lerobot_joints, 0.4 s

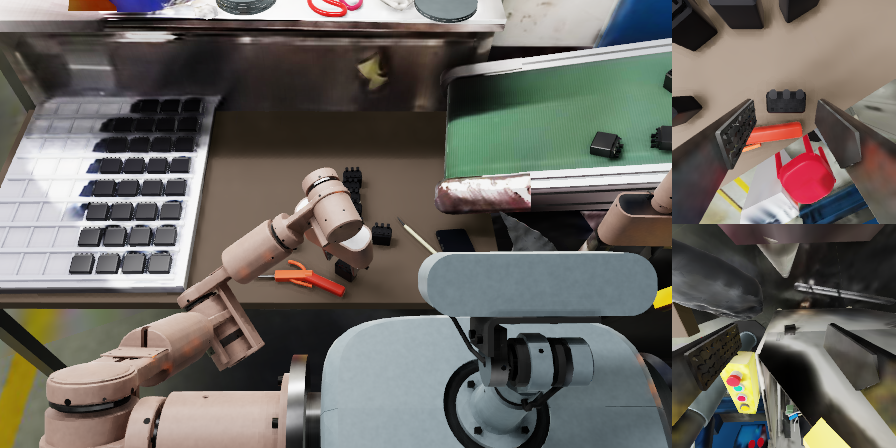R joints -53 65 90 -104 30 139 10, 425 -422 110, 1 -2 -100, -3 -100 2, 82. L joints -125 -98 147 -99 -23 112 -32, 448 124 68, 16 -12 -98, -58 -82 0, 57. Camera -140 137 1041, 57 0 -82, 0 -100 0
{"right_j1.pos": -52.7, "right_j2.pos": 64.7, "right_j3.pos": 89.8, "right_j4.pos": -103.6, "right_j5.pos": 29.9, "right_j6.pos": 138.7, "right_j7.pos": 9.9, "right_grip.pos": 100, "left_j1.pos": -125.1, "left_j2.pos": -98.0, "left_j3.pos": 147.3, "left_j4.pos": -98.7, "left_j5.pos": -22.6, "left_j6.pos": 111.9, "left_j7.pos": -31.7, "left_grip.pos": 69}

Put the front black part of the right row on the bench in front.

{"right_j1.pos": -52.7, "right_j2.pos": 64.7, "right_j3.pos": 89.8, "right_j4.pos": -103.6, "right_j5.pos": 29.9, "right_j6.pos": 138.7, "right_j7.pos": 9.9, "right_grip.pos": 100, "left_j1.pos": -126.8, "left_j2.pos": -98.9, "left_j3.pos": 146.4, "left_j4.pos": -99.8, "left_j5.pos": -23.9, "left_j6.pos": 114.3, "left_j7.pos": -32.5, "left_grip.pos": 70}
